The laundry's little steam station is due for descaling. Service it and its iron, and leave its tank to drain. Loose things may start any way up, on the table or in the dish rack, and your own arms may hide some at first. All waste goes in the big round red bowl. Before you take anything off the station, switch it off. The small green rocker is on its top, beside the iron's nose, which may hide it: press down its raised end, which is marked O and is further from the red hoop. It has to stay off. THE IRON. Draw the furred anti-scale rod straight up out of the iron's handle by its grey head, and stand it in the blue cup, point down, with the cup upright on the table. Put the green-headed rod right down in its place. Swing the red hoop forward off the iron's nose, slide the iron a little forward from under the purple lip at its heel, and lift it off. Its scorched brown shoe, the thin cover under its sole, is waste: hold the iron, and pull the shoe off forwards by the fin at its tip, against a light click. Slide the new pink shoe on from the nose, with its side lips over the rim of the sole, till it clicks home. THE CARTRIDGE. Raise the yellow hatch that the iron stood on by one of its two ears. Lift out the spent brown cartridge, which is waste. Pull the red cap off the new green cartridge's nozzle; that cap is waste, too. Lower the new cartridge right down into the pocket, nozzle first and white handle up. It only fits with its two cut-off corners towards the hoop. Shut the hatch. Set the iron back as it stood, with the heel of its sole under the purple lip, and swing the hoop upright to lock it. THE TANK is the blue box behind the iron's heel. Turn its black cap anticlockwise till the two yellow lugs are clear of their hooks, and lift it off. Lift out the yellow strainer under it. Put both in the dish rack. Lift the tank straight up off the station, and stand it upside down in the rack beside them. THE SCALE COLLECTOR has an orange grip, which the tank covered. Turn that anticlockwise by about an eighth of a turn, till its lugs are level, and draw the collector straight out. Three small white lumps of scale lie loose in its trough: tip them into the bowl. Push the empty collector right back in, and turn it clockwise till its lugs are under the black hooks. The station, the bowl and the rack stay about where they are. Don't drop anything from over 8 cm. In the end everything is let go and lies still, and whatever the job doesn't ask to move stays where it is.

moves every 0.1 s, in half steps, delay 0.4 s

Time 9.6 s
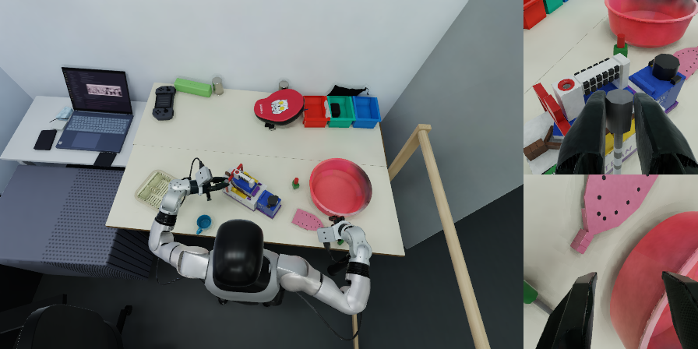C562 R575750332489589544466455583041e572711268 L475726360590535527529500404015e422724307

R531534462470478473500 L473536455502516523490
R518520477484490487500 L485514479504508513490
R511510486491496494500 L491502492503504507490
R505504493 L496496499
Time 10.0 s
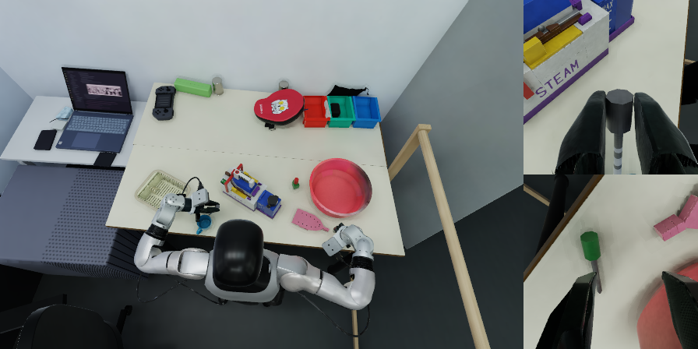C562 R583757323509598520436490576041e574706270 L467742344581558511516498401015e417721296

R505502495 L496496499
R505502497 L496496501
R505500497 L498496502
R503500496
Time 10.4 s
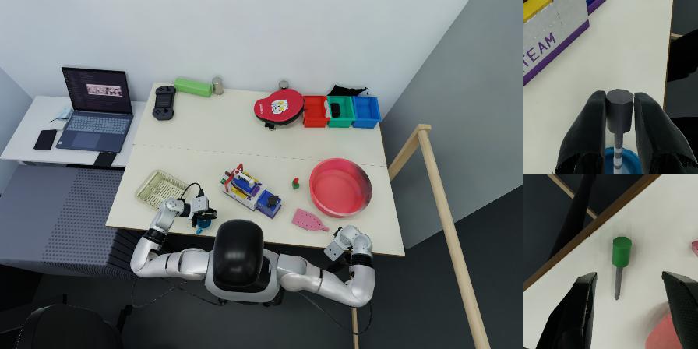C562 R585759321513598514431498573041e575705272 L465744341578561509512499401015e416720293

hold
hold
hold
hold
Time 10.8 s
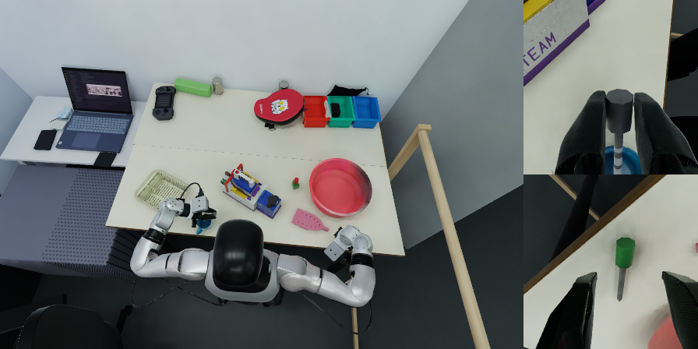C562 R585759320513598513432499573041e575705272 L465744341578562509512499401015e416720293

hold
L496516497
L494532497
L488550498502500500490
L486558500
L488550500
